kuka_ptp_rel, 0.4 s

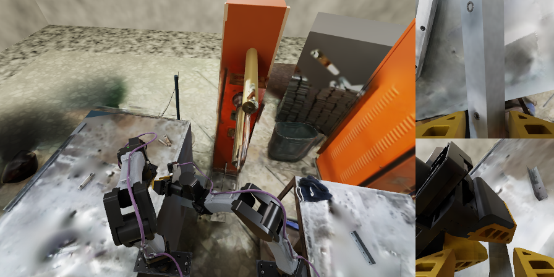R joints 60 123 70 43 -11 39, 267 299 127, 31 93 -18, 68 -35 -65, 39. L joints 23 92 69 -63 0 -49, 271 345 99, 7 3 -100, 95 -31 6, 26. Camera -94 67 852, 65 4 -76, 9 -100 2

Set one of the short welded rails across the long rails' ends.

R: PTP_REL {A1 0.19, A2 0.44, A3 0.29, A4 0.58, A5 0.53, A6 0.02}
R: GRIP(38.9)
L: GRIP(0.0)
